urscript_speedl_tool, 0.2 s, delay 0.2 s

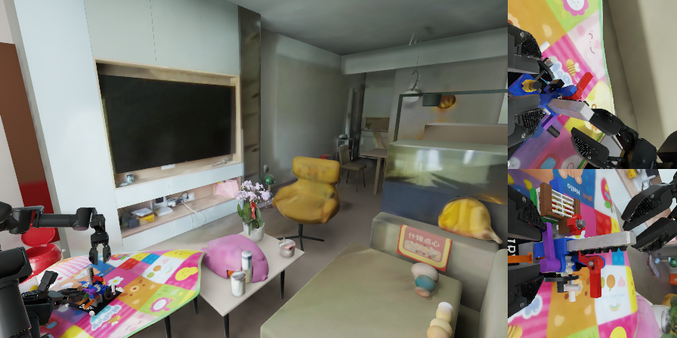R -860 878 975, 24 48 84, 94 9 -32, 29. L -839 807 1122, 32 69 -65, -90 1 -44, 26. Camera 1021, 0 24 97, 100 0 0

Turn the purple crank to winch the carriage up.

speedl(in_tool([-0.012, -0.041, 0.004, 0.01, 0.25, 0.05]), a=5) # right
rq_move(167) # right
speedl(in_tool([0.000, 0.000, 0.000, 0.00, 0.00, 0.00]), a=5) # left
rq_move(179) # left
